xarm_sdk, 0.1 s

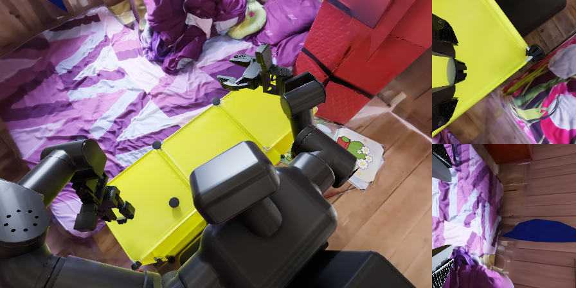R 478 -329 217, 92 28 -29, 29 -96 -2, 82. L 324 284 54, -33 14 -93, 60 80 -9, 39. Camera 27 103 963, 29 -26 -92, -67 -75 0
right.set_servo_cartesian([478.1, -329.0, 216.7, -176.2, -73.4, 13.0])
right.set_gripper_position(850)
left.set_servo_cartesian([324.1, 283.6, 53.9, -174.2, -20.3, 141.1])
left.set_gripper_position(402)

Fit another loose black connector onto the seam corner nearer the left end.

left.set_servo_cartesian([302.5, 260.7, 70.1, -165.1, -19.7, 151.5])
left.set_gripper_position(254)
